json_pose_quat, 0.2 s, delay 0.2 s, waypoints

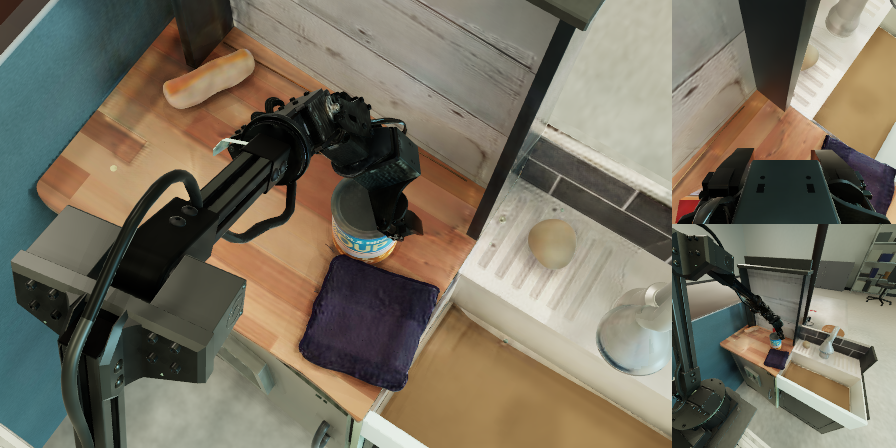R 366 -25 86, 23 -47 -85, -81 -58 10, 48. Camera 88 -124 825, 28 18 -94, 53 -85 0
{"arm": {"position": [0.366, -0.025, 0.086], "rotation": [0.165, 0.863, -0.428, 0.214], "gripper": 0.048}}

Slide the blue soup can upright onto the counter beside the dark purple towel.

{"arm": {"position": [0.365, -0.024, 0.083], "rotation": [0.164, 0.863, -0.429, 0.209], "gripper": 0.049}}
